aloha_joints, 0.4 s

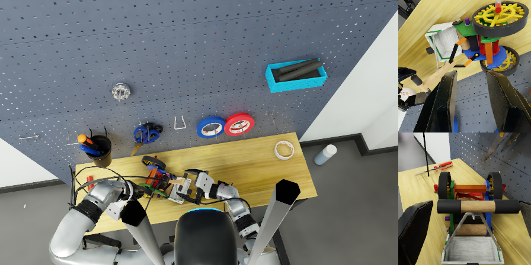R joints -24 -8 19 11 5 4 43, 279 52 159, 36 91 -20, 93 -37 -1, 81. L joints -83 96 -79 -18 91 -56 15, 242 199 209, 22 -29 -93, 57 81 -12, 28. Camera 6 17 1128, 43 -3 -90, -4 -100 1
[-1.454, 1.681, -1.387, -0.310, 1.590, -0.969, 0.265, 0.34, -0.416, -0.147, 0.339, 0.184, 0.083, 0.076, 0.759, 0.99]

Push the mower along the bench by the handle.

[-1.454, 1.681, -1.387, -0.310, 1.590, -0.969, 0.265, 0.34, -0.303, -0.276, 0.275, -0.016, 0.160, 0.137, 0.829, 1.00]
